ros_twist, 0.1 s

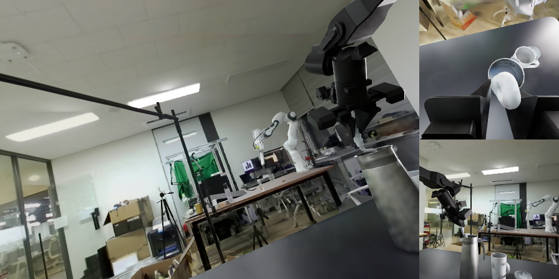R 524 30 289, 62 -11 -78, -17 -99 0, 11. Camera 19 386 292, 98 -3 20, 4 -94 -34

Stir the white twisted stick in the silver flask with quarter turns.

twist: {linear: {x: -0.023, y: 0.003, z: 0.003}, angular: {x: -0.08, y: 0.04, z: 0.73}}
gripper: {position: 0.000}
